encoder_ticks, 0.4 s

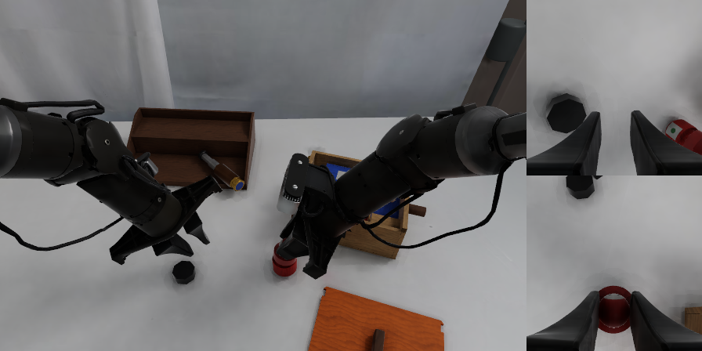R joints 6 114 -64 54 39 -97, 333 -38 63, 8 58 -81, 98 -20 -5, 22. L joints -15 107 -60 -29 33 -28, 339 99 62, 20 -35 -91, 43 -81 40, 22. Camera 16 -10 485, 74 1 -67, 1 -100 -1
2117,3340,1322,2666,2488,942,22,1878,3265,1367,1722,2420,1731,22

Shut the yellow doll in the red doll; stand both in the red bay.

2131,3343,1359,2680,2429,907,0,1878,3265,1367,1722,2420,1731,23
